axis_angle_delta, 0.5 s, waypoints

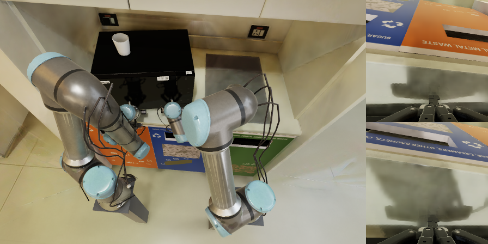R 500 86 19, 58 9 -81, -16 99 -1, 1. L 463 292 20, 57 10 -81, -15 99 1, 0. Camera -187 -8 991, 53 2 -85, 8 -100 3

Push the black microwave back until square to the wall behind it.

right position: 0.5 0.2 0.6; rotation: 0.55 -0.70 0.45 0.8; gripper: 0.0
left position: 0.7 0.4 0.4; rotation: 0.04 -0.89 0.45 1.2; gripper: 0.0
